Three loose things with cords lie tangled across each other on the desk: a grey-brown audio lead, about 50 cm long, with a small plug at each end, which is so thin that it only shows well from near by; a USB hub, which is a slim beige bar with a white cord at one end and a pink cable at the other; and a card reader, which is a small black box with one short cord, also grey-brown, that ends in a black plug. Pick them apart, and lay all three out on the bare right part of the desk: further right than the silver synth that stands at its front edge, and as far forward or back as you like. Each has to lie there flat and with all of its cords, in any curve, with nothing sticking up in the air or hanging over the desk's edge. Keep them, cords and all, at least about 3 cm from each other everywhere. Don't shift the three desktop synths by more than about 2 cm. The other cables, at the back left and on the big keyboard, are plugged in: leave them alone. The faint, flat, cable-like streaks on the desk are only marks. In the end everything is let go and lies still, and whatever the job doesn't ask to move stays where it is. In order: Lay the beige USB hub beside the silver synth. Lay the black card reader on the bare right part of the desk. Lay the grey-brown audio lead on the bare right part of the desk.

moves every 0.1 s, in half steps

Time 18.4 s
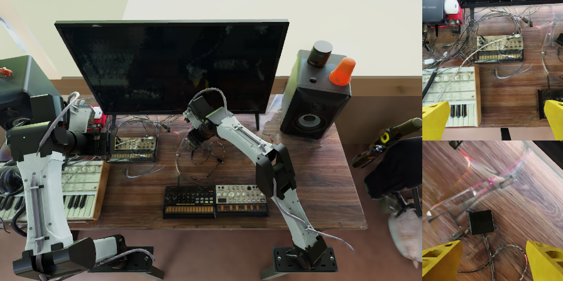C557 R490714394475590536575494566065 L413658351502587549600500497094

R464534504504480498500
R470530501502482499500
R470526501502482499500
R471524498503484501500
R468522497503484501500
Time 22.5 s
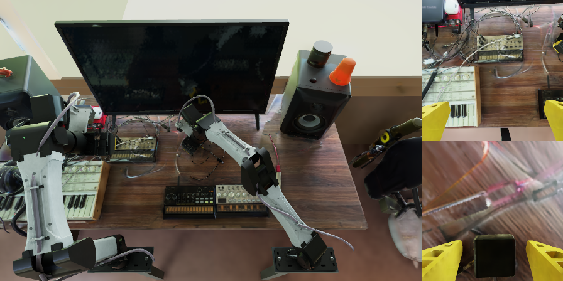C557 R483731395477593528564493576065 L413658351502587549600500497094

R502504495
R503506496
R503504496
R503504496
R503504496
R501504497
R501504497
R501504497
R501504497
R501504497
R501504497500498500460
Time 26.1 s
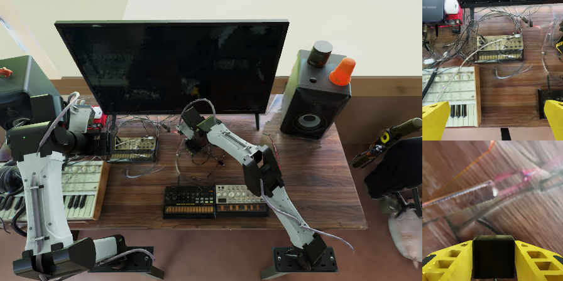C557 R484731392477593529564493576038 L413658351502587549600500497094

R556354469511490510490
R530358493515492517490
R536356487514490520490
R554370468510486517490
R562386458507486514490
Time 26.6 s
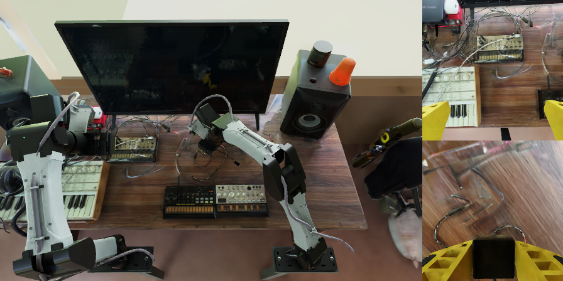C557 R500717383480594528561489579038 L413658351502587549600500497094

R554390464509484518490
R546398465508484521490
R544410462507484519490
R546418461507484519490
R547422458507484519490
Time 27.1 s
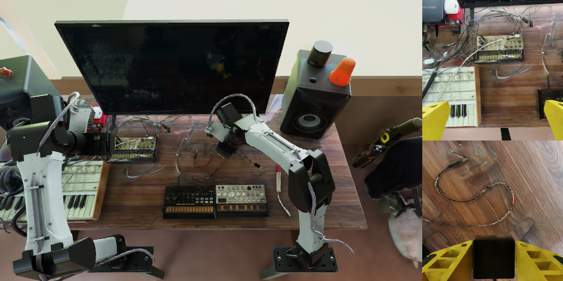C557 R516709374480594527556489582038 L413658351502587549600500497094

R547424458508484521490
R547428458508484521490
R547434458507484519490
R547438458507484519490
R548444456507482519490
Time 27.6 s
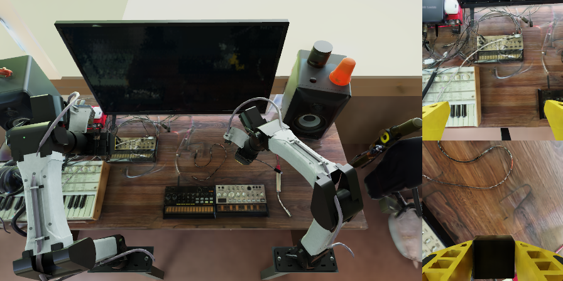C557 R532705365479595525552490585038 L413658351502587549600500497094

R548448456507482519490
R548452456507482519490
R546456456509482518490
R546460456509482518490
R546464456509482518490
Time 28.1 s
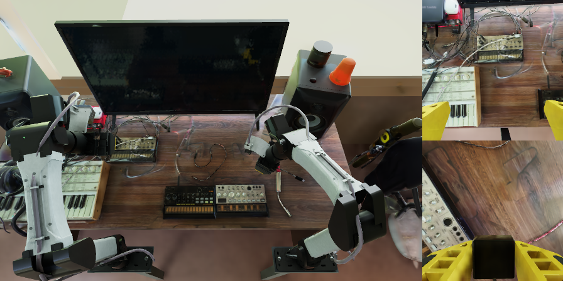C557 R546704356478595522548491587038 L413658351502587549600500497094

R544468457509480518490
R543470460510480517490
R541474461510480517490
R542478463510480517490
R542482463512480516490
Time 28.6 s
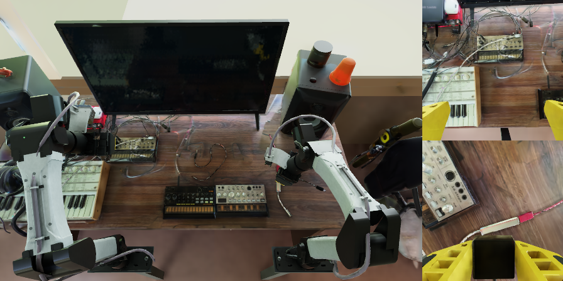C557 R564706344476596517544495590038 L413658351502587549600500497094

R541488465512480516490
R540492468514480516490
R539494471515478517490
R538500473517478517490
R535506477518478516490
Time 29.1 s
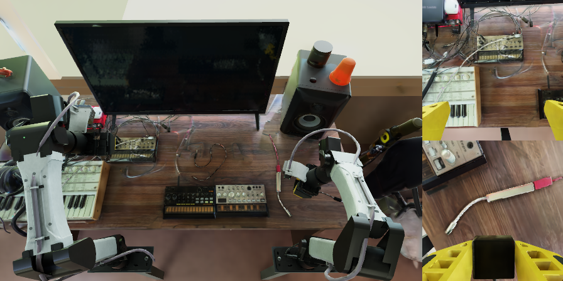C557 R578712334474596513539498592038 L413658351502587549600500497094

R534510478518478514490
R532520483518480514490
R529526491519480511490
R522530496517482512490
R514518507517484512490
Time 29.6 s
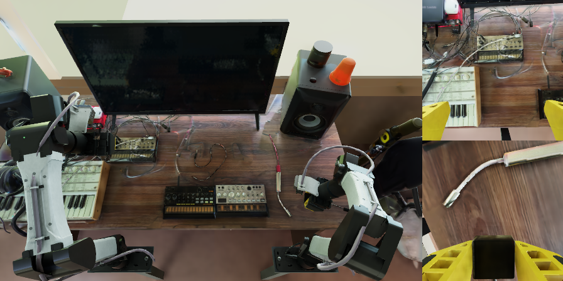C557 R587722326471595509532501595038 L413658351502587549600500497094

R506514513519488511490
R500514520520490510490
R498512519518494509490
R496508520516496510490
R496498524516498510490
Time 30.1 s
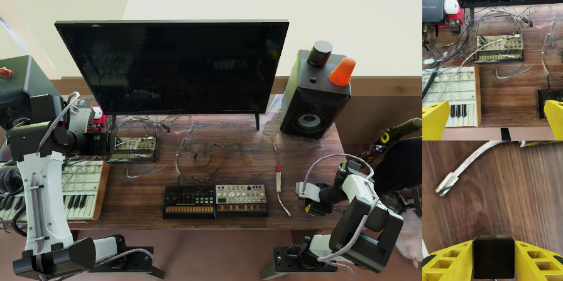C557 R589728324470595509527500596038 L413658351502587549600500497094

R496496524516500510490
R495496527516500510490
R495498527516500510490
R495498527516500510490
R495498527516502510490
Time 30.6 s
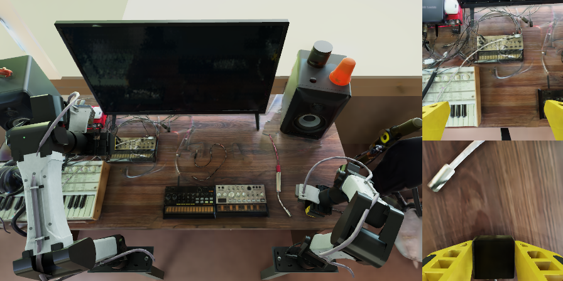C557 R590732324469595509525499597038 L413658351502587549600500497094

R493494528516502510490
R494492525513502509490
R492492521512502507490
R492492521512502507490
R492492521511502508490
R494492520511502508490
R494492520511502508490
R494492520511502508490
R494492520511502508490
R494492520511502508490
R494492520511502508490
R494492520510502506490
R494492520510502506490
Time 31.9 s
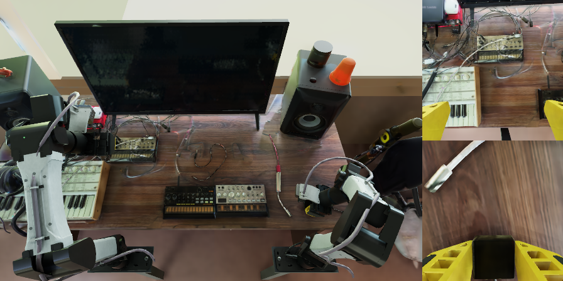C557 R590732324468594510525498597038 L413658351502587549600500497094

R494492520510502506535
R494492520510502506535
R494492516509502505528
R495496504
R495496504
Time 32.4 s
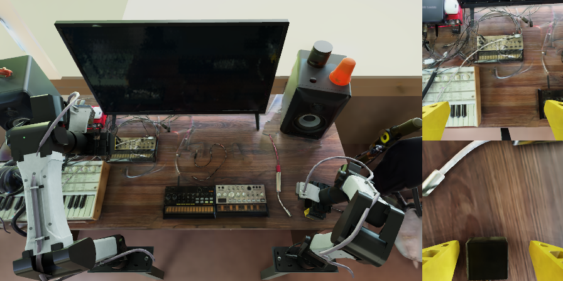C557 R589731326466593514525495597071 L413658351502587549600500497094

R495496504
R497496504
R499496503
R499496503
R501496502
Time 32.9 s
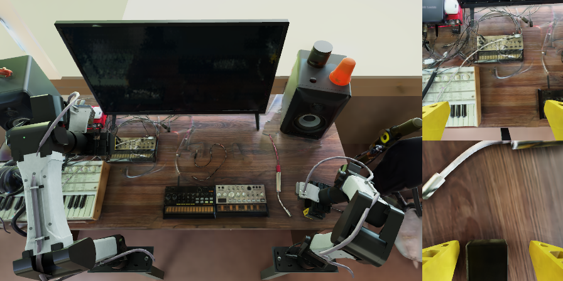C557 R589731326465593514526495597071 L413658351502587549600500497094

R501496502
R501496502
R501496502
R501496502
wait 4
R484458508510502498500
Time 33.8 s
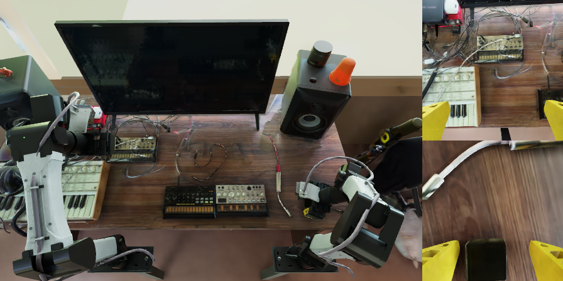C557 R589731327466593515526494596071 L413658351502587549600500497094

R467414515520506495500
R438398532514516496492
R416404546502524499492
R415432549492532502488
R425452542487538501492
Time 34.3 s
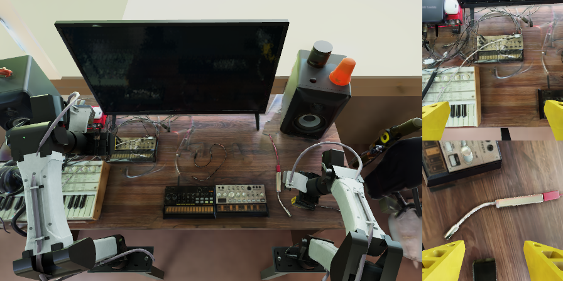C557 R573714332467592522529488595058 L413658351502587549600500497094

R435466535486540498500
R459474530489534496500
R459478535491534495492
R450484539490532494492
R435482544490530494500
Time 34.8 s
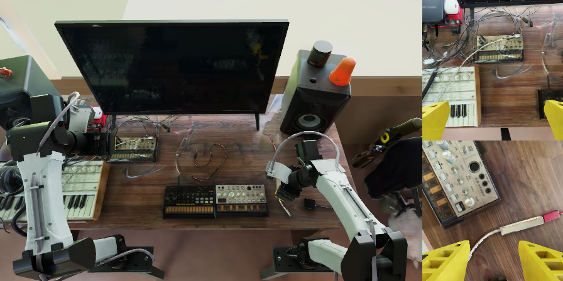C557 R561711335470594519542495591049 L413658351502587549600500497094

R454484539495526494500
R453488540494528492493
R445488543494528492493
R430490548494528492500
R451490541498526492500
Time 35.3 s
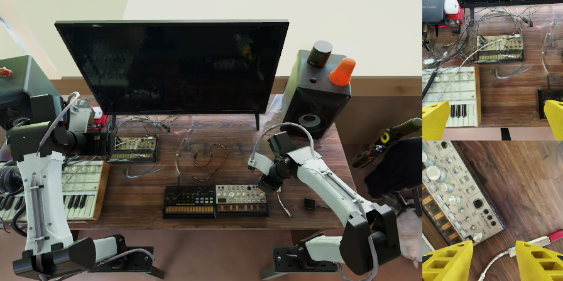C557 R546710340475596514553501585043 L413658351502587549600500497094

R447494543498526492492
R440496546498526490492
R425498551496526491500
R445498539498522492500
R447502538498524490500
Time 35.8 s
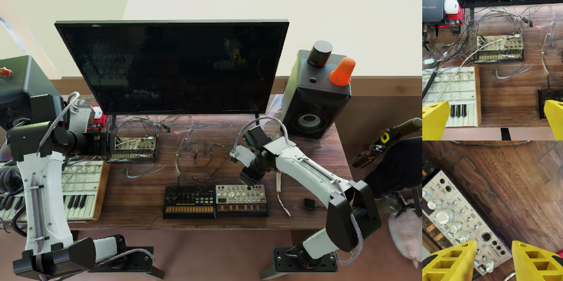C557 R533710346480597512563503578036 L413658351502587549600500497094

R441504539498524490500
R424508545495524489500
R445508534498520490500
R445512537500520491500
R439514540499522489500
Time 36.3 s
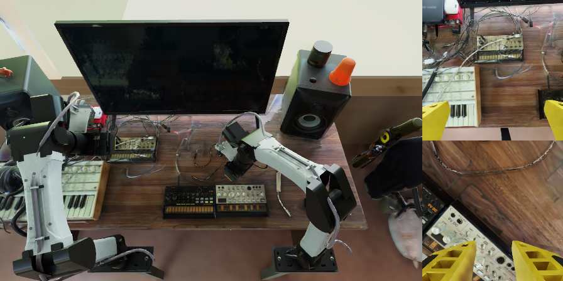C557 R522711350484598509571505570036 L413658351502587549600500497094

R427520543498522490500
R443520534498518490500
R456524529500516491500
R464524528503514492500
R467528524502512490500
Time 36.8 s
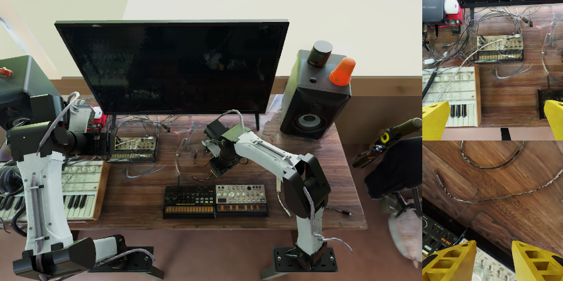C557 R510716355488599506578506562036 L413658351502587549600500497094

R473528522500510491500
R476524520503510492500
R480520518503508492500
R482518517503506492500
R482518517503504492500
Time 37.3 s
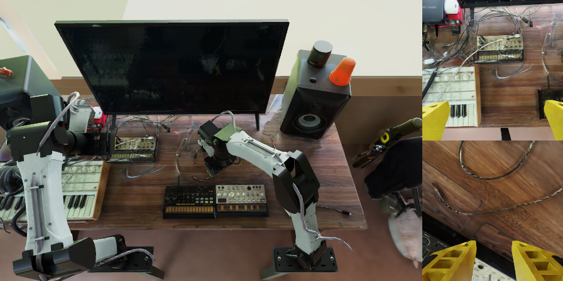C557 R506719357490599504582506557036 L413658351502587549600500497094

R483518517503504492500
R483518515503504492500
R486516513506502493500
R491512513506500493500
R494510511506498493500
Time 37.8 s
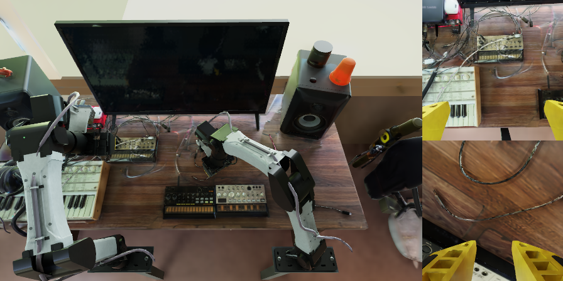C557 R505721357491600504583505555036 L413658351502587549600500497094

R495510513506498493500
R495510513506498493500
R493510514506498493500
R495508509505498496500
R498504505
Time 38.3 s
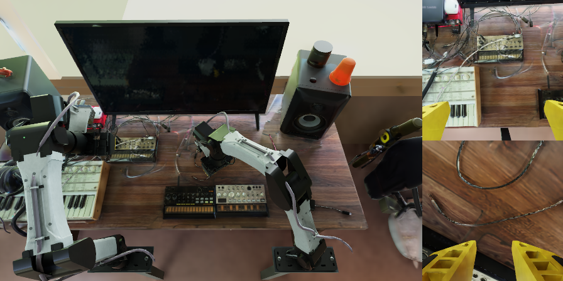C557 R504722358493600505583503556036 L413658351502587549600500497094

R500500504
hold
hold
hold
R502502510499516503500
R511502519497534504500
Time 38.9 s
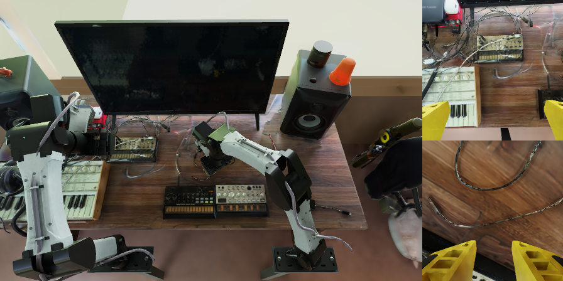C557 R504722359494600506584502554036 L413658351502587549600500497094

R516504525497548504500
R522506527495556504500
R529506533495562503500
R530506537495564503500
R531506534495564503500
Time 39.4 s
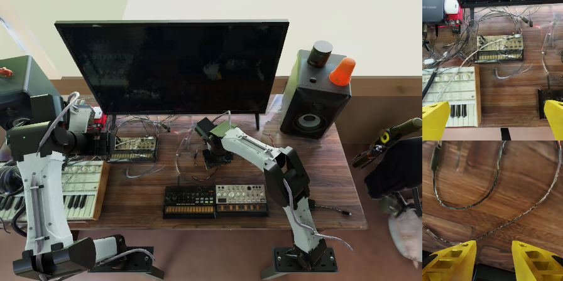C557 R506723364494600507597504525036 L413658351502587549600500497094

R532508529495564503500
R533508529495564503500
R533506529495564503500
R534506530493564503500
R534506530493564503500
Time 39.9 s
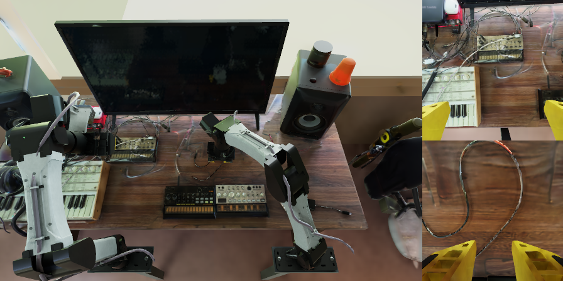C557 R510724369494600507599506489036 L413658351502587549600500497094

R533510529493564503500
R531512523493564503500
R526522517491548500500
R521526512489534496500
R519528509489520494500
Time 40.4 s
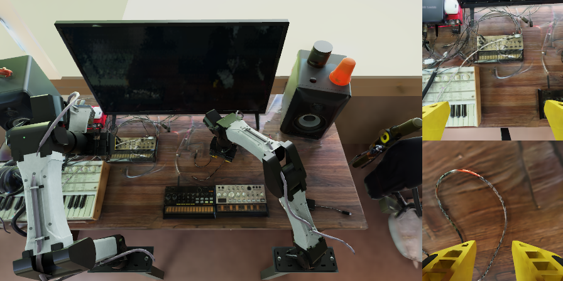C557 R512727373496600506593506463036 L413658351502587549600500497094

R518526505489514496500
R518520505492510497500
R518518505492508497500
R517518503492508497500
R517520503491508495500
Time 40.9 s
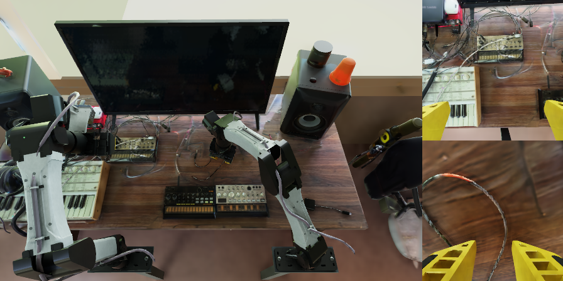C557 R512732374499600501592501460036 L413658351502587549600500497094

R516516501494506496500
R514510502495506498500
R516508501495506498500
R516508501495506498500
R516508501495506498500
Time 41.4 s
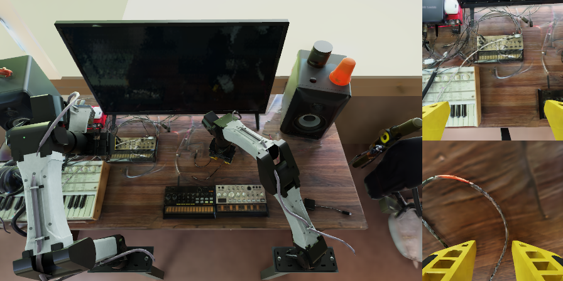C557 R512732374500600500592501460036 L413658351502587549600500497094

R518508500495506498500
R515508499497506499500
R513508499
R508508494
R506508490
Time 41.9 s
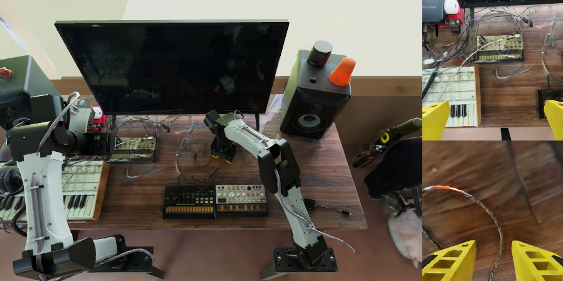C557 R514732375500600500590500457036 L413658351502587549600500497094

R505508491
R505508491
R505506491
R505506491
R505506491
R505506491
R505506491
R505506491496500497465
R505506491496500497465
R504506494497500499488
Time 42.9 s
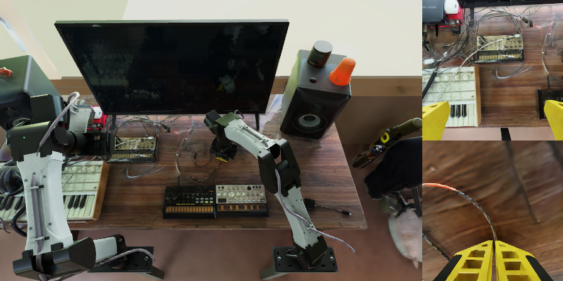C557 R514732374500600500590500457001 L413658351502587549600500497094

R502506495
R502506495
R504506494
R504506494
R504506494
R504506494
R504506494
R504506494
R504506494
R504506494
R504506494
R504506494
R504506494
R504506494
R504506494
R504506494
R505466496507498506500
R506428495516498510500
R510390498519498511500
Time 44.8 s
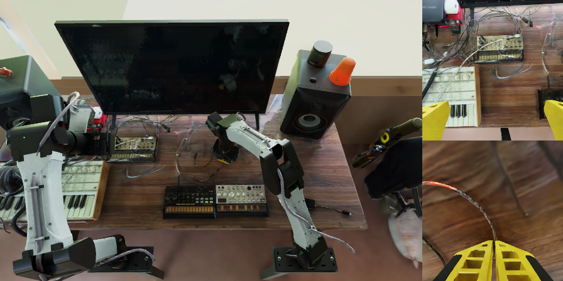C557 R516732372500600499590499457001 L413658351502587549600500497094

R506352513521498512500
R508326521524498513500
R498356529525498515500
R499356531527498516500
R512350521524496513500
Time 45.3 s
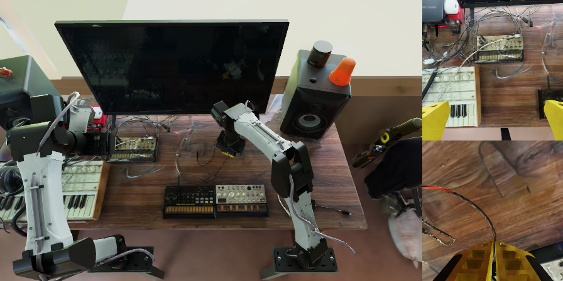C557 R520714371499600500589501455001 L413658351502587549600500497094

R521334517527494514500
R511356524529494515500
R517354517529494515500
R529354504526494512500
R522378505523494511500
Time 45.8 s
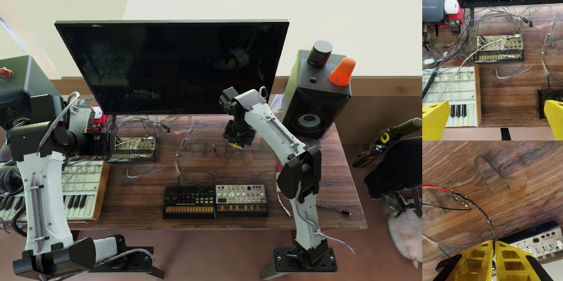C557 R526697370498600504589504454001 L413658351502587549600500497094

R509398514526494512500
R497424512523492511500
R494438507518492509500
R495440504518494509500
R494440507518494509500
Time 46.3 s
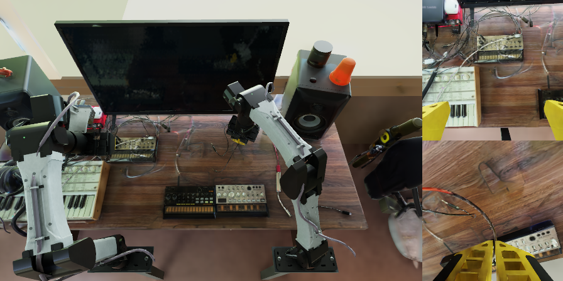C557 R527692371495600508589508456001 L413658351502587549600500497094

R495446504515496508500
R497462504511496506500
R498482501
hold
R498506501
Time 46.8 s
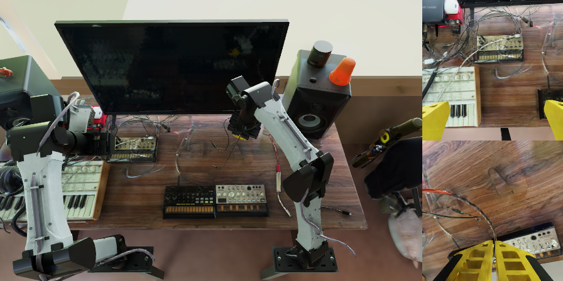C557 R527685372492599514590513458001 L413658351502587549600500497094

R498506501
R498506501
R498506501
R498506501
R498506501
R498506501
R500506500
R499506498
R530506497497502499500
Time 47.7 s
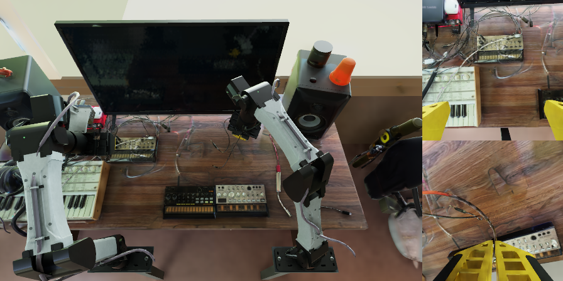C557 R527685372492599514590513458001 L413658351502587549600500497094

R559506494498504496500
R586504490
R569490492
R567484488504500500500
R571490486504500498500
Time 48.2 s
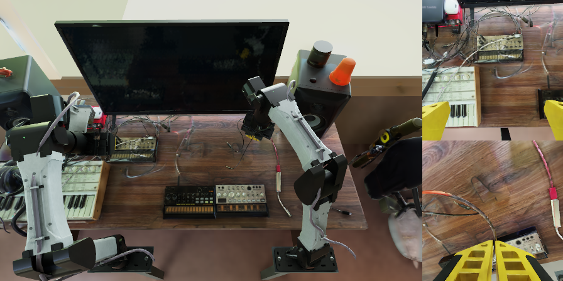C557 R540687372494599513589511455001 L413658351502587549600500497094

R588496485
R566496489
R563496488502498499500
R568498486501498497500
R585500484
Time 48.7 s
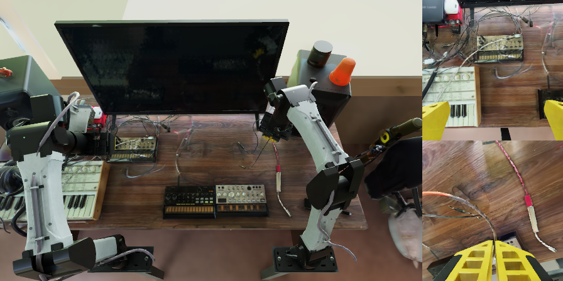C557 R555687371496599513588510453001 L413658351502587549600500497094

R565496487
R562498486502498499500
R567500486502498499500
R584502485499502498500
R562500486
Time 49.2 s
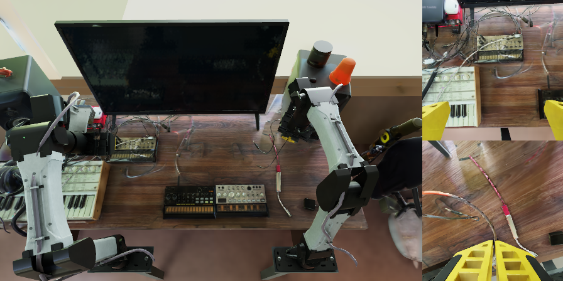C557 R571687370498599513586509450001 L413658351502587549600500497094

R559502485
R565504483501498497500
R583506483
R559502485
R558506486502496499500
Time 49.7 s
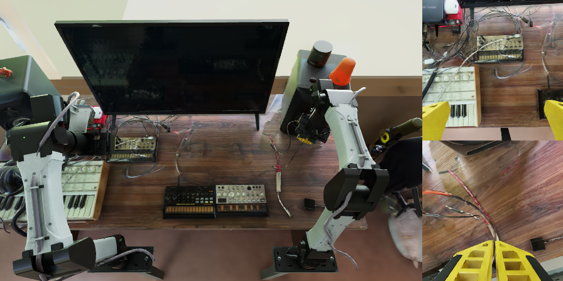C557 R584688369500599514585507448001 L413658351502587549600500497094

R564508485502498499500
R580512482
R557508484
R552514484499496498500
R558520486499496498500
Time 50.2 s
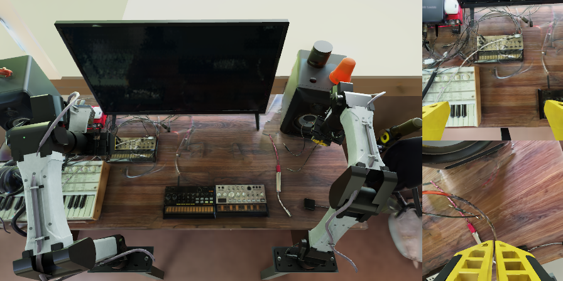C557 R598690368502599514585506447001 L413658351502587549600500497094

R575528485499500498500
R555524485
R547538487
R549554488496498500500
R562566486
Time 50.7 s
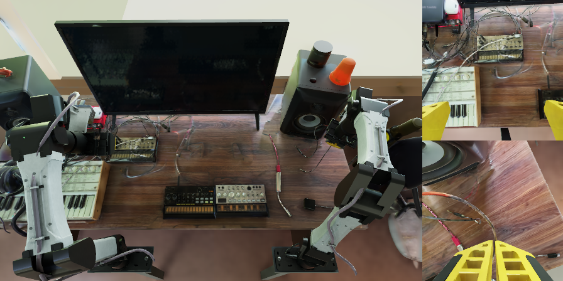C557 R612694367505598518584506446001 L413658351502587549600500497094

R543556484493500503500
R533568486491500504500
R529582491493500503500
R534598488492500502500
R523582483489500505500
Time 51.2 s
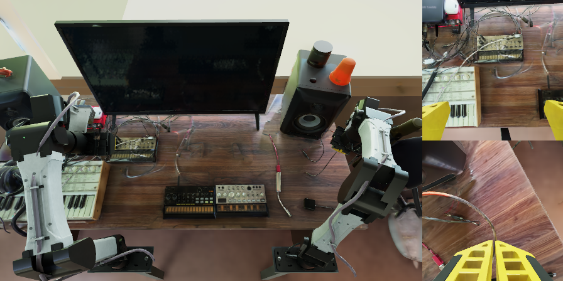C557 R621705367507598518583505444001 L413658351502587549600500497094

R513582481489500505500
R510588489492502502500
R508598485492504502500
R505588478488504503500
R504574476488504503500
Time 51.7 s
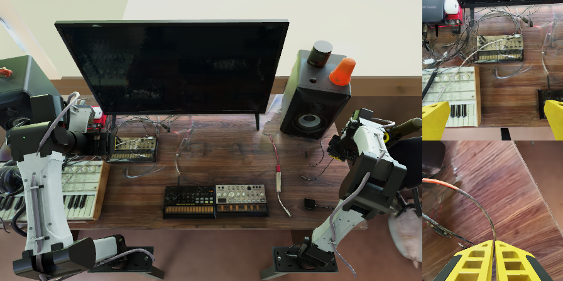C557 R623718367507598518583504444001 L413658351502587549600500497094

R505564482492504502500
R503562483492502502500
R501560479490502502500
R501550478490502502500
R501544478490504502500
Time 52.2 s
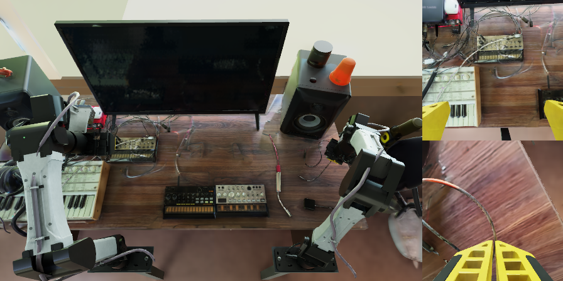C557 R623724368507598518582504444001 L413658351502587549600500497094

R501542479492504502500
R501544479492502502500
R499546478490502502500
R499546478490502502500
R500540480492502502500
